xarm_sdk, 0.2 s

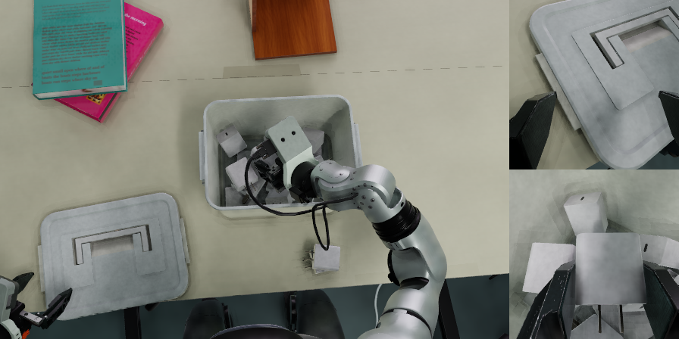R 336 -29 97, 55 48 -68, 54 -83 -14, 41. L 145 350 44, 67 -43 -61, -38 -90 22, 78. Camera 78 7 918, 28 -1 -96, -5 -100 0
right.set_servo_cartesian([335.6, -28.9, 96.8, -168.0, -45.8, 24.6])
right.set_gripper_position(429)
left.set_servo_cartesian([144.6, 350.3, 43.5, 160.1, -49.7, -7.4])
left.set_gripper_position(809)

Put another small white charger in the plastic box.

right.set_servo_cartesian([337.0, -25.0, 102.5, -167.4, -46.8, 24.6])
right.set_gripper_position(280)
left.set_servo_cartesian([144.6, 350.1, 43.5, 160.1, -49.7, -7.4])
left.set_gripper_position(821)
